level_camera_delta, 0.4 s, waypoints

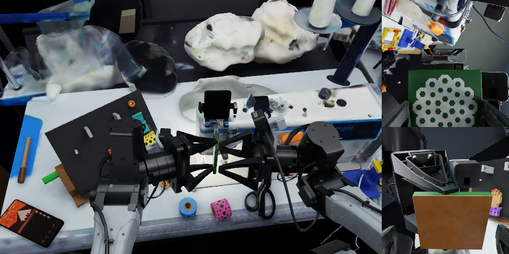R 69 560 323, -100 -1 3, 3 46 89, 87. L 38 556 325, 90 24 37, 4 -88 47, 59. Camera 820, 0 81 58, 100 0 0

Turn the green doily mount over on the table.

R490499505500503502501 L500500500500500500487
